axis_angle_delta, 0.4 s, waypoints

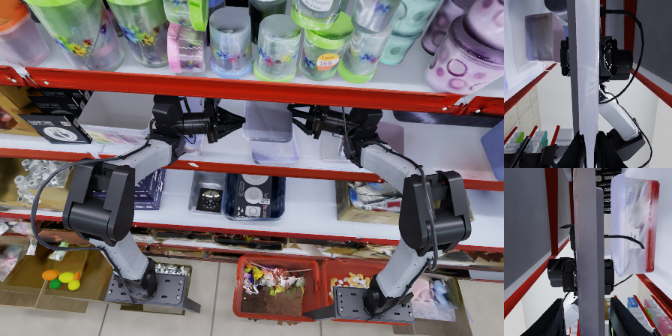R 433 -52 153, 23 97 0, -1 0 -100, 31. L 388 84 152, 13 -99 0, 0 0 100, 9. Camera -81 37 743, 49 1 -87, 6 -100 3

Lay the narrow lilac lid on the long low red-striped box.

right position: 0.1 -0.2 -0.1; rotation: -0.31 0.11 -0.95 0.6; gripper: 3.2
left position: -0.1 0.1 0.1; rotation: -0.10 -0.79 -0.61 0.5; gripper: 0.2
